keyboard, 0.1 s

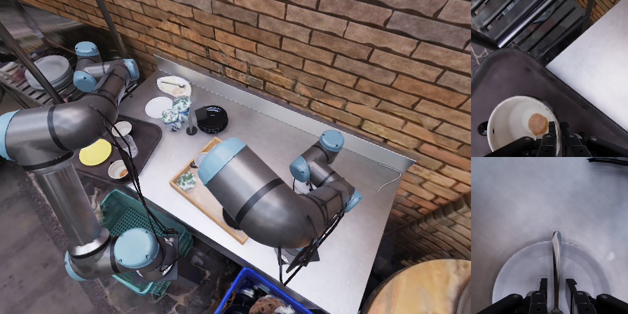R 295 974 458, 0 100 0, -99 0 -12, 24. L -629 885 812, -18 98 -6, 93 19 31, 8. Camera 1000, -2 86 52, 100 2 0

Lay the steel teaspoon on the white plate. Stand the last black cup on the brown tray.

R> x1 L> f6 x8
